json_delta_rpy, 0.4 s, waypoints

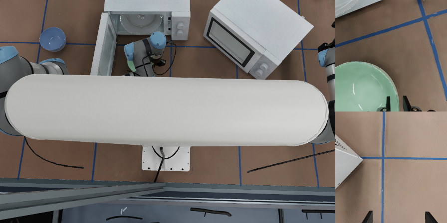R 481 -837 176, 0 -9 -100, 1 -100 9, 87. L 450 97 68, 5 16 -99, -26 -95 -17, 26. Camera -167 -12 1445, 24 1 -97, 2 -100 -1

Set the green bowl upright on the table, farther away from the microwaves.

{"left": {"position": {"x": 0.1, "y": 1.9, "z": -5.1}, "rotation": {"roll": 0.4, "pitch": 0.0, "yaw": 0.4}, "grip": 0.00}}
